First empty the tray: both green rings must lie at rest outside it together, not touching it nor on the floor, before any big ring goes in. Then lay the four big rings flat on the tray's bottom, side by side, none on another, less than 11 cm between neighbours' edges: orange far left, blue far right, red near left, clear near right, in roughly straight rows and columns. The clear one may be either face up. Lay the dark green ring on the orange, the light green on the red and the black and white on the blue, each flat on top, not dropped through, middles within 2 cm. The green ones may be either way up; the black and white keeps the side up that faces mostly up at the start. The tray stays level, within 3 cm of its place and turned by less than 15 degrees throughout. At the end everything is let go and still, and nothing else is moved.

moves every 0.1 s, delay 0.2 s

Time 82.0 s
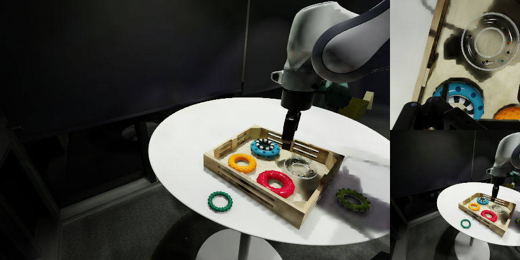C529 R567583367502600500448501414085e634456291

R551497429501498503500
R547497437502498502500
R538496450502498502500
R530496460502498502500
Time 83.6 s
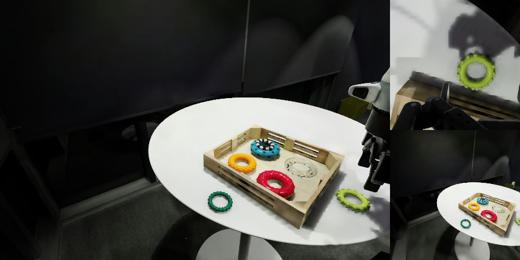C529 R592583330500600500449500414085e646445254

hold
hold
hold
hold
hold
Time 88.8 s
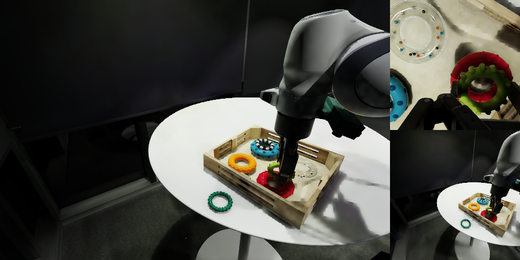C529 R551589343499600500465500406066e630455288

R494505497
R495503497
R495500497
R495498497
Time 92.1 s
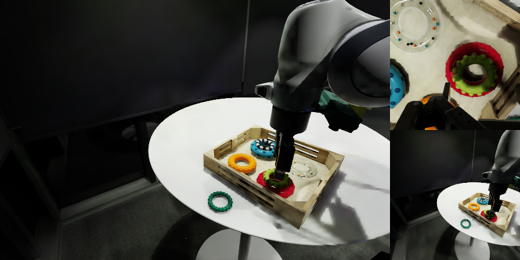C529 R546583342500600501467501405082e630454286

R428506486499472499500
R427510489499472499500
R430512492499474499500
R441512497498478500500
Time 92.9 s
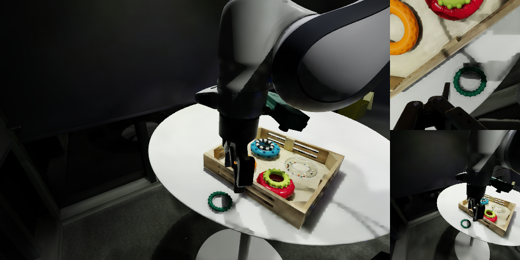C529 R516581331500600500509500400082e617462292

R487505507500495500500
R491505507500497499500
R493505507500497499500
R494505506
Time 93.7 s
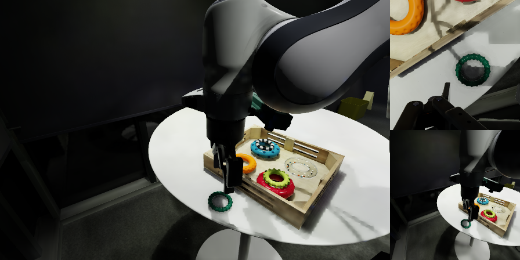C529 R511582332500600500516500401082e614466295

hold
hold
R502498499
R502498499
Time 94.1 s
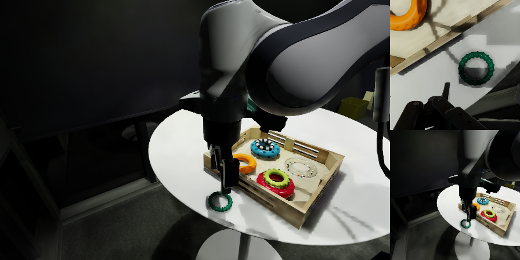C529 R510584333500600500517500401082e613468296

R503499500
R503499500
R503499500
R503499500
R503499500
R503499500
R502499499
R502499499
R502499498
R502505498
R503511498
R502524499
R501536500
R498541502
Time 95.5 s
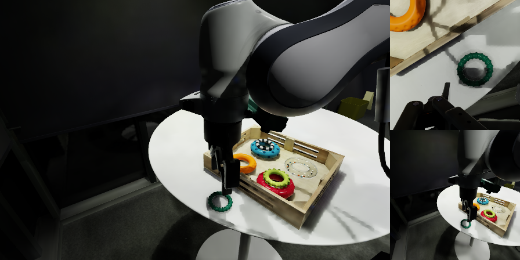C529 R511584332501600499517499401082e613468297

R495543502
R492538502501502502500
R491531502501502502500
R490523501501503502500
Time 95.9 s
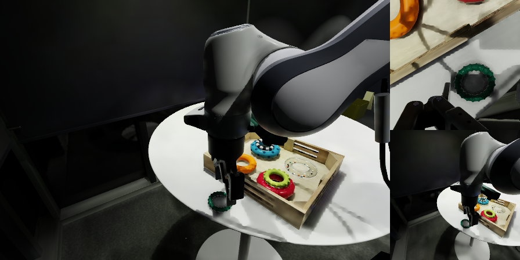C529 R513593332502600499519499402082e612470299

R490518502501503502500
R490513502502503502500
R490511503502502502500
R490509502502502502500
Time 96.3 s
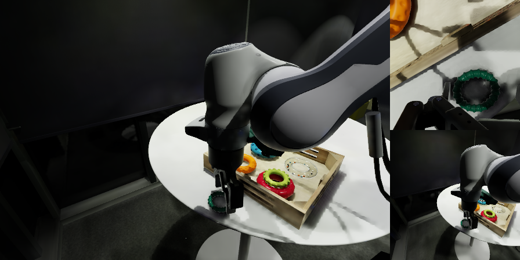C529 R513598332502600498519498402082e610473300

R491509502502502502500
R491508502502503502500
R491509502501503502500
R493508501501502501460
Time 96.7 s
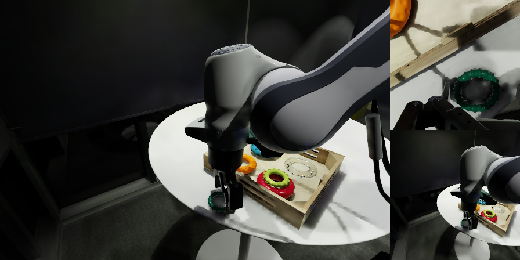C529 R513599332501600499519499402082e610473300

R494505501500501501460
R496502502500501501460
R496499503500501500460
R498499503500500500460
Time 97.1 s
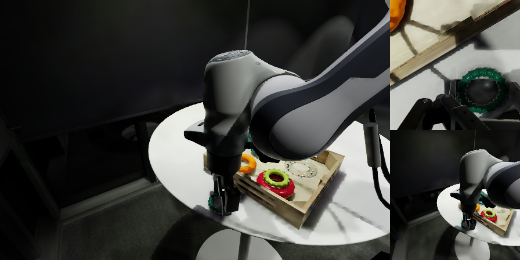C529 R511601331500600500517500401066e608474300

R498499501500500500460
R500499500500500500460
hold
R501494500
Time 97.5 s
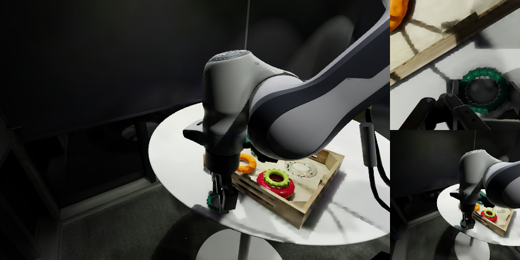C529 R510601332499600500516500401063e608474300

R501489500
R501475500
R502462498
R505449498
R508441497
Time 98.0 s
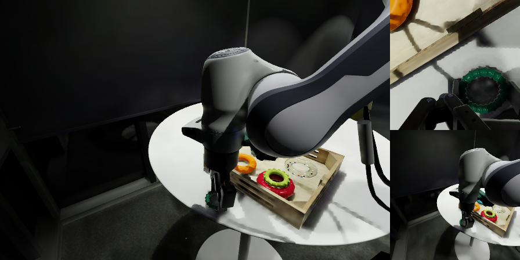C529 R509599333499600501516501401063e609474300

R515446505
R522455513498498498490
R532471528497498498490
R539483540497498499490
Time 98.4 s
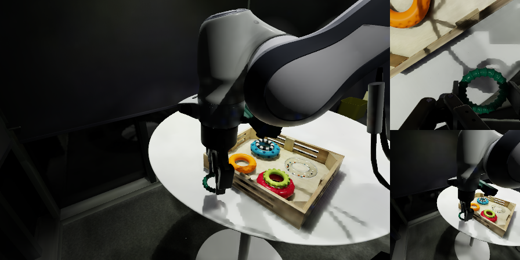C529 R509585335499600503515503401063e612469297

R545492552496498499490
R549497559496498500490
R546504555496498500490
R540509548497497500490
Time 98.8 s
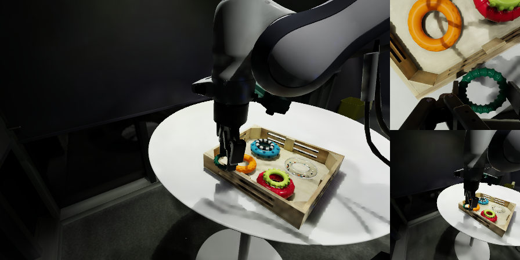C529 R518580349500600503515503401063e617467298

R527516533497497500490
R517523522497497501490
R507525512497497502490
R502526507497497502490
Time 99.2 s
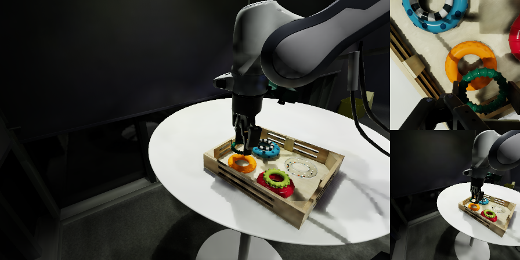C529 R531583365502600502514502401063e621468303

R500522503498497502490
R499518502499497502490
R499513502499497501490
R500510502
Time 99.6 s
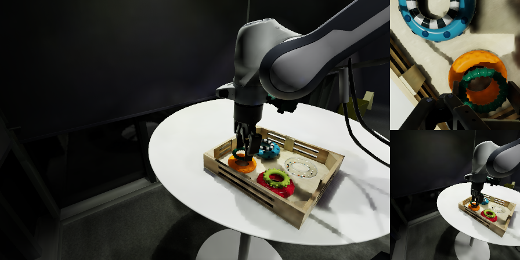C529 R532590367501600500514500401063e620471306

R500507502
R499505502
R499503502
R499502502
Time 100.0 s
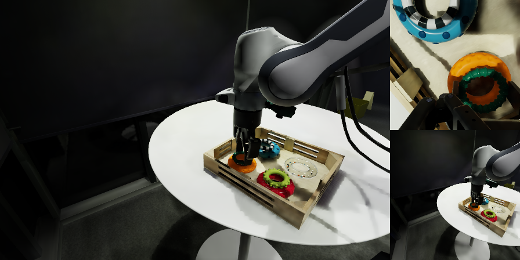C529 R532593367501600500515499401063e620472308

hold
hold
hold
hold
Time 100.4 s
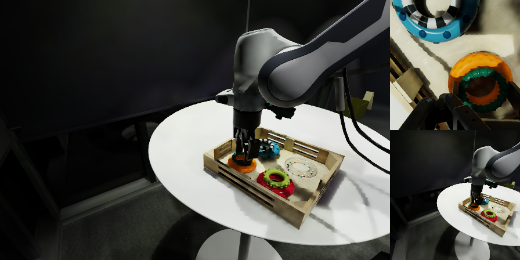C529 R532594367501600500515499401063e619473308

hold
hold
hold
hold
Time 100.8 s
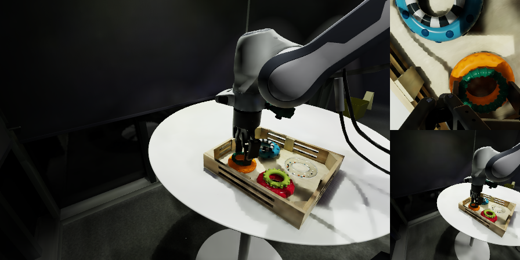C529 R532594367501600500517500401063e619473308

R500500499500501501516
R500501499500501501516
R501495499500501500516
R502490498500501500510
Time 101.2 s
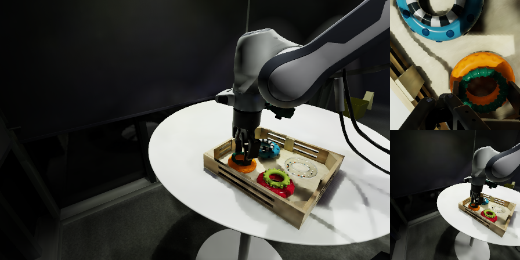C529 R532594367500600500517500401063e619473308

R502474498
R502459498
R510438495499500500510
R518423492499500499510
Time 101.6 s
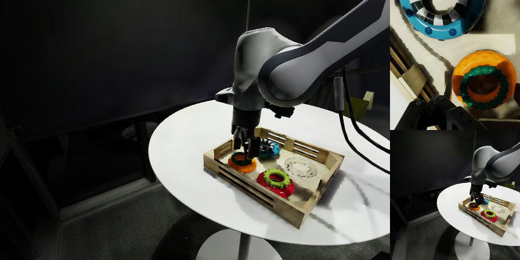C529 R531592368499600501517501401078e620472307

R533416489499500498507
R545415486
R552425482
R555437479
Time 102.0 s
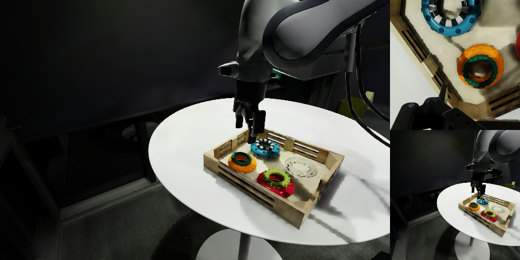C529 R533573370498600501517501401088e625465301

R550452479
R544462479
R534475480
R527483482
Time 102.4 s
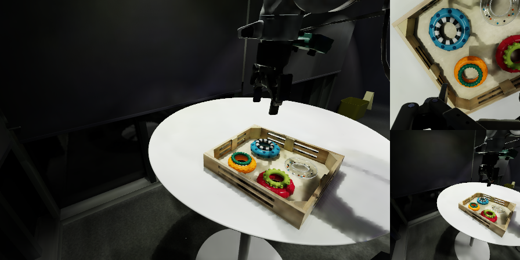C529 R544553369498600501517502401088e632455290

R519492484
R514497485
R511499487
R510499488
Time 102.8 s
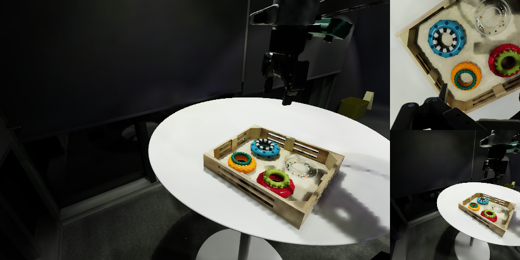C529 R550548367499600502517502401088e635452285

R510499488
R509498489
R508498490
R506498493
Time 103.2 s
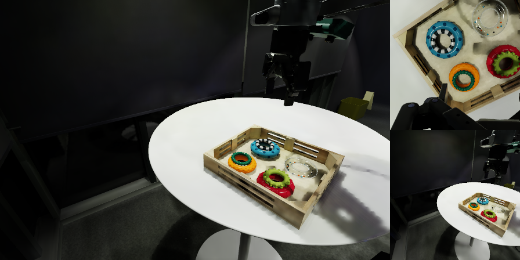C529 R550548366499600501517501401088e635452284

R504498496
R502499498
hold
hold
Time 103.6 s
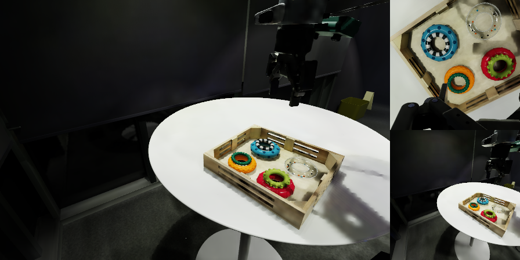C529 R552548364500600500517500401088e636451282

R498501502
R498501502
R498501502
R498501502
R498501502
R498501502
R498501502
R498501502
R498501502
R498500502
R498500502
R498499502
R498499502
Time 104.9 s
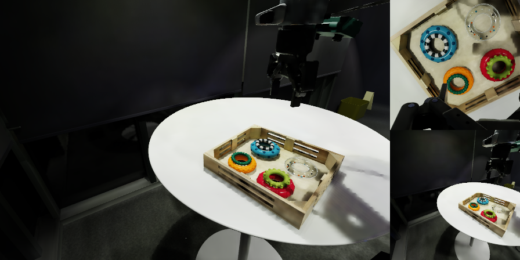C529 R553548363500600500517500401088e636451282

R498499502
hold
hold
hold
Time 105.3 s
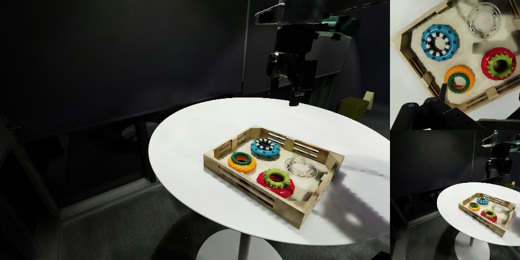C529 R552548364500600500517500401088e636451282

done
